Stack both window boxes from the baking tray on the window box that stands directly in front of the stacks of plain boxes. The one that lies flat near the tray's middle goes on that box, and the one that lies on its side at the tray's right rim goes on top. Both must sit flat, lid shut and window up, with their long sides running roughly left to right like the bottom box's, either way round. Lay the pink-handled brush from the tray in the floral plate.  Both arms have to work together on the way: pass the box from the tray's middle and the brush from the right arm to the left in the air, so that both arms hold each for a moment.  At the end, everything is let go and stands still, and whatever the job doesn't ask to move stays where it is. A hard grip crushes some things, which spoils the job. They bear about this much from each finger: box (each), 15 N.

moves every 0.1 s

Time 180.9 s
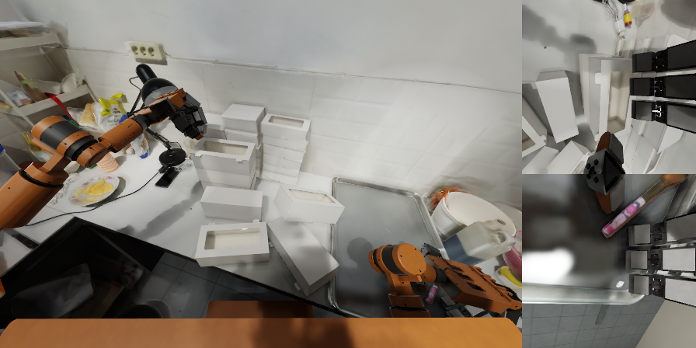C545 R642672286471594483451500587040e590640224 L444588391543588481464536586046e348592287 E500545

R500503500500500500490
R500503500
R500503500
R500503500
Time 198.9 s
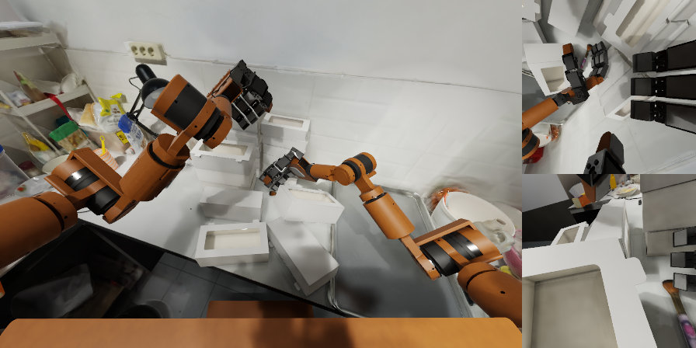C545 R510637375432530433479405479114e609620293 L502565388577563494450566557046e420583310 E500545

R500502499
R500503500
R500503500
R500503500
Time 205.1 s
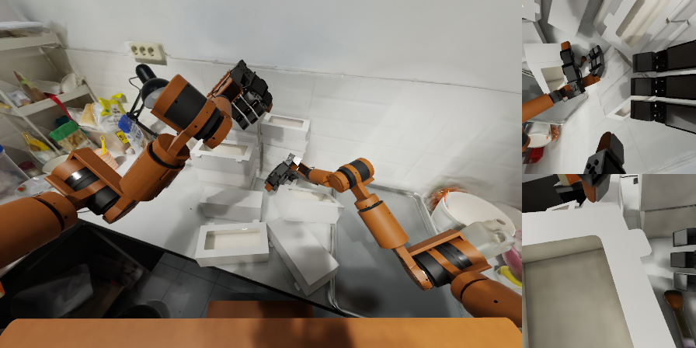C545 R513644374435544437464410475114e604624289 L502565388577563494450566557046e420583310 E500545

R501502500501502498500
R501501501500503498500
R501501501500503498500
R501501501501503498500
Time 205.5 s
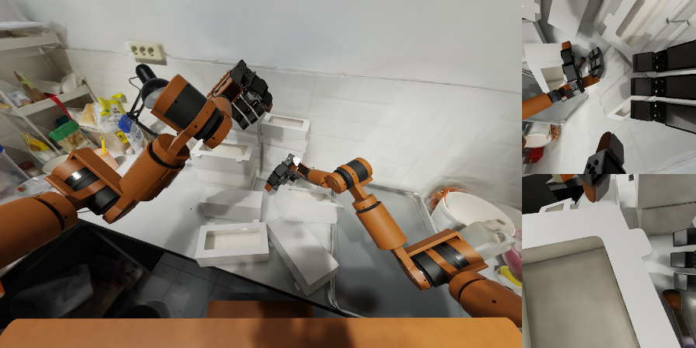C545 R514645375434546441460412475114e602624289 L502565388577563494450566557046e420583310 E500545

R501501502501503498500
R501501502500503498500
hold
hold
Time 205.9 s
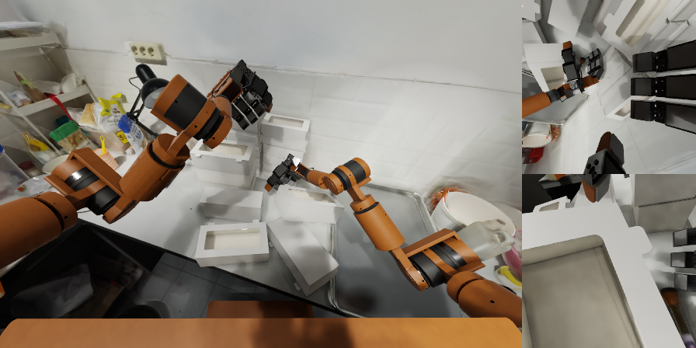C545 R514645375433548443458412477114e601624289 L502565388577563494450566557046e420583310 E500545

hold
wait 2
R495497502497500499500
R491494504494500498500
R491495499494498496500
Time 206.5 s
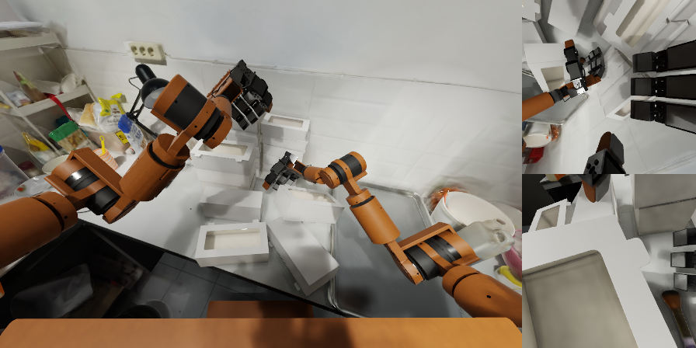C545 R512644376435546440456413481114e597621292 L502565388577563494450566557046e420583310 E500545

R493498494494496494500
R494501495494499494500
R493504498494502494500e477491505
R495503499497501497500e482497499
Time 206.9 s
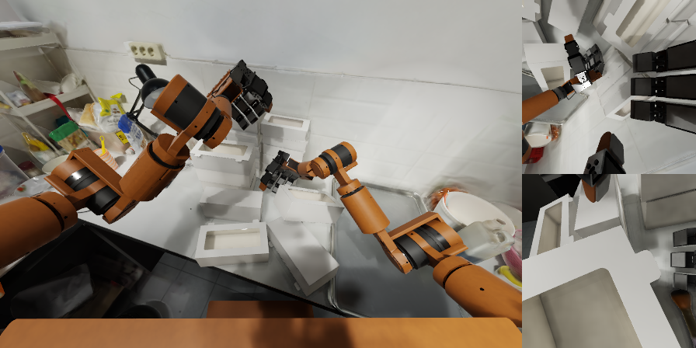C545 R509645374439546435449415487114e591616296 L502565388577563494450566557046e420583310 E500545

R500502499500501497500
R505503500500502496500
R504502500
R503502500500501498500
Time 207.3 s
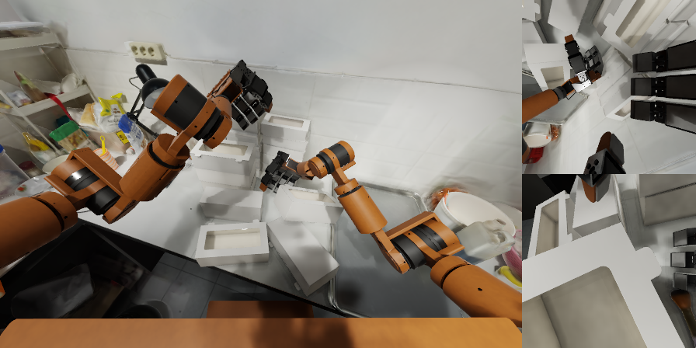C545 R511646374440549436445417489114e589616296 L502565388577563494450566557046e420583310 E500545

R505502500501501497500e494503496
R506502500500501497500e493503495
R504502500
R504502500500501498500
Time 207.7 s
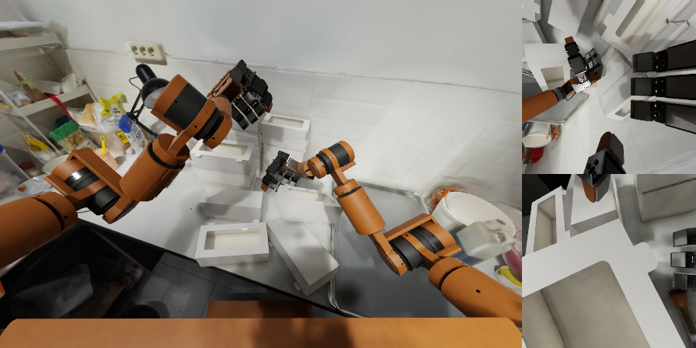C545 R513646375441551438442419489114e587617295 L502565388577563494450566557046e420583310 E500545

R504502500
R504501500500501498500
R503501500
R503502501500501498500
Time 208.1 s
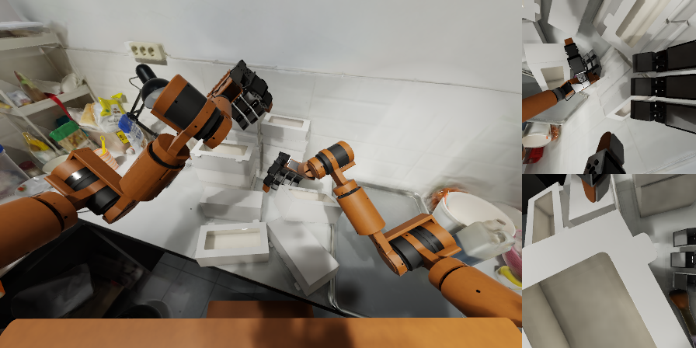C545 R514647374441552438440421490114e587617295 L502565388577563494450566557046e420583310 E500545

R503502500e493502496
R502500500e493503495
R501501500500500499500
R502501500
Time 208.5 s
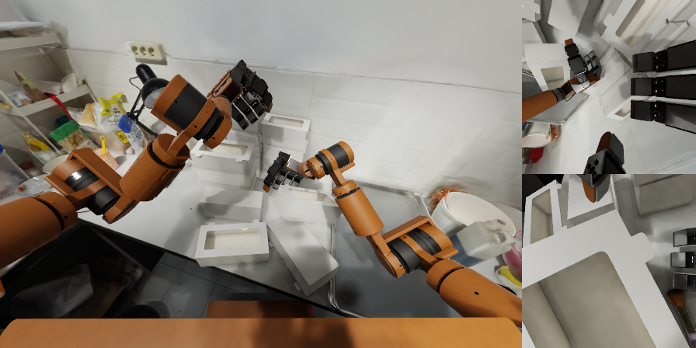C545 R515647375442554438439422489114e585617294 L502565388577563494450566557046e420583310 E500545

R503501500500501499500
R502501500
R502501500500501498500
R503501500
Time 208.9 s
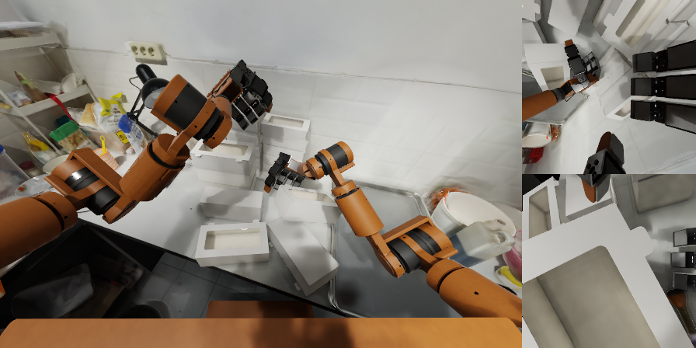C545 R516648374442554439437423491114e585617294 L502565388577563494450566557046e420583310 E500545

R502501500
R502501501
R503501501500500499500
R502501500e495501498
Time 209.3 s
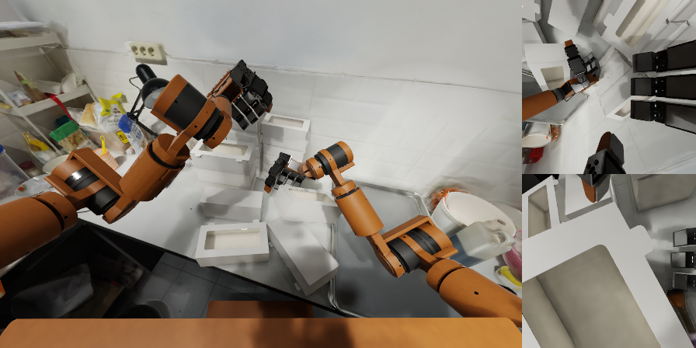C545 R517648375443555439436424490114e585617294 L502565388577563494450566557046e420583310 E500545

Re495501497
hold
hold
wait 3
R499500500499501499500
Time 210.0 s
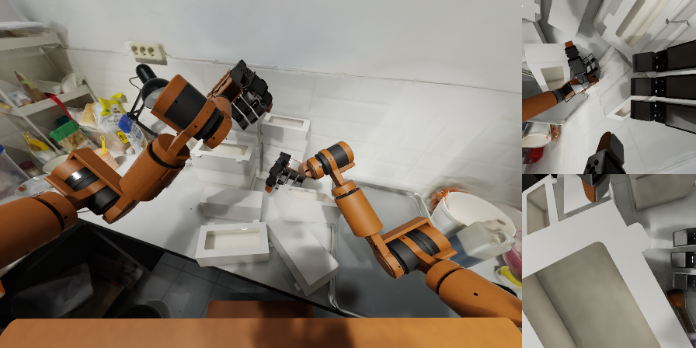C545 R517648375443555439436424491114e584617294 L502565388577563494450566557046e420583310 E500545

R498500501
R498499501499501500500
R498499501498501500500
R498499501
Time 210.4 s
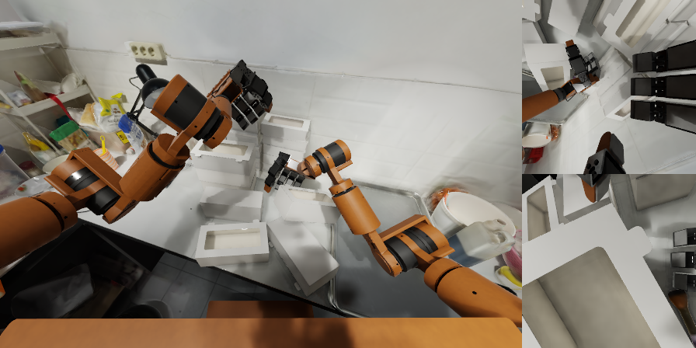C545 R516648375443555439435424493114e583616295 L502565388577563494450566557046e420583310 E500545

R497499501498501499500
R497499501
R498498501499501499500
R498499501498501499500
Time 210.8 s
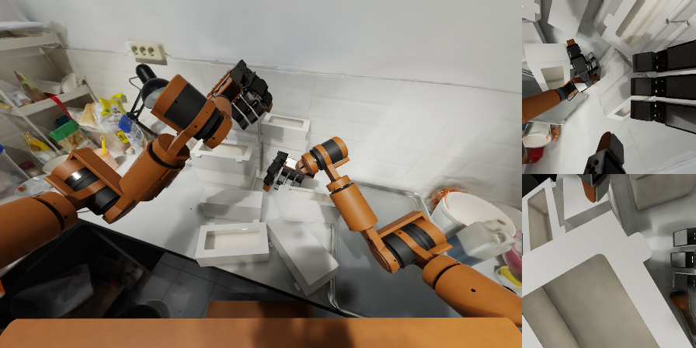C545 R515647375443554438434425495114e581614296 L502565388577563494450566557046e420583310 E500545

R498499501
R498499501499501500500
R497499501498502500500
R498499501
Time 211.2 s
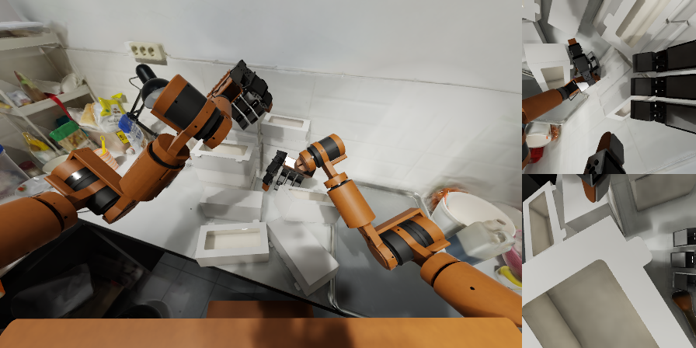C545 R514647376442553438434425498114e580612297 L502565388577563494450566557046e420583310 E500545

R498499501499501499500
R498500501498501499500e491496500
R497499501
R497499501498501500500
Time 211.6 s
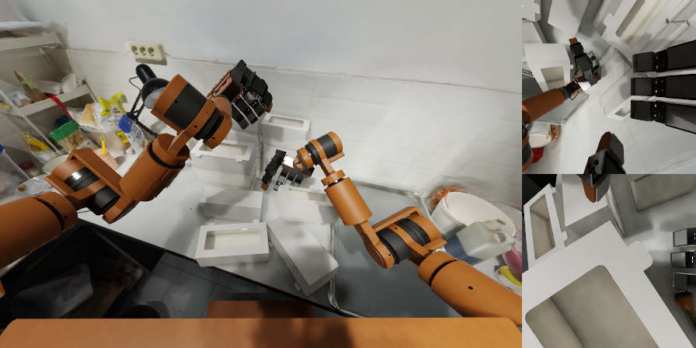C545 R513647376441551437434425501114e577610297 L502565388577563494450566557046e420583310 E500545

R498499501
R497498501499501499500
R497499501498501499500
hold
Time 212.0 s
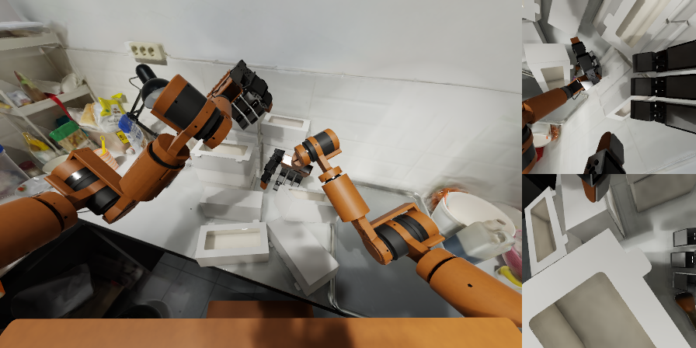C545 R513647377441551437433426503114e575608298 L502565388577563494450566557046e420583310 E500545

R499499499
R499500498
R499500497
R499500497499501500500
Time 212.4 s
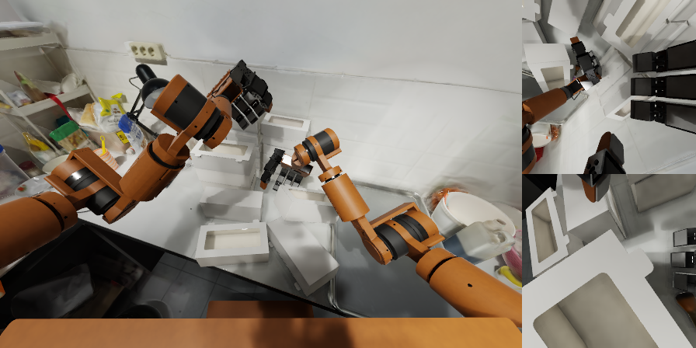C545 R512646376441550437433426503114e575608298 L502565388577563494450566557046e420583310 E500545

R499500498
R499500498
R499500497
R500500497
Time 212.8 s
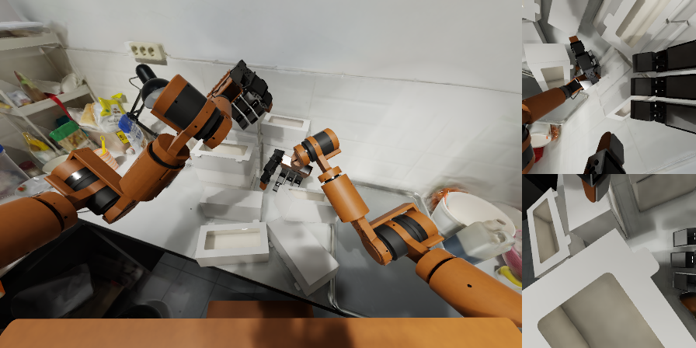C545 R512646375440550437433426504114e575608298 L502565388577563494450566557046e420583310 E500545

R500500498
R499500498499501499500
R499500497
R499500497
